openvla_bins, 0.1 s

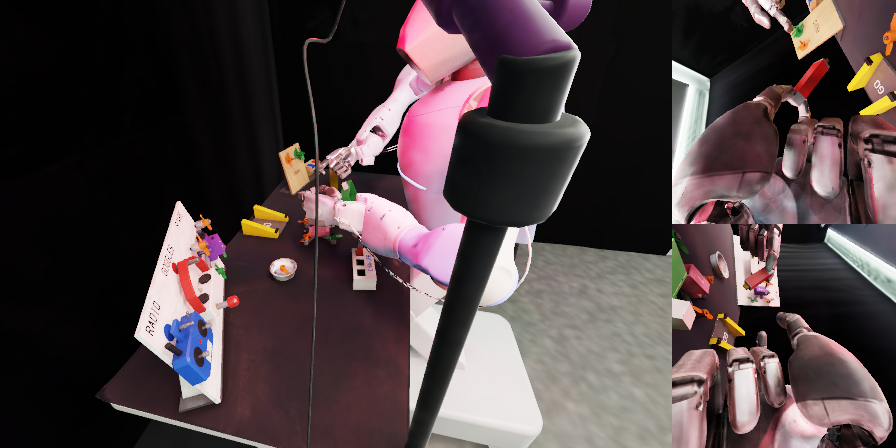R -29 -192 1029, -33 59 -74, 63 -44 -64, 30, tips -52 -69 199, -48 -107 199, -28 -75 101, -8 -76 93, 11 -84 84. L -68 -100 888, -17 -41 90, -92 39 1, 15, tips -44 83 192, -44 106 191, -28 79 96, -7 80 91, 13 87 82. Camera 597, 0 -83 -55

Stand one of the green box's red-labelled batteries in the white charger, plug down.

129 129 129 130 126 128 87 128 128 128 128 128 128 128 128 128 128 128 128 128 128 128 129 129 127 123 129 131 16 128 128 128 128 128 128 128 128 128 128 128 128 128 128 128
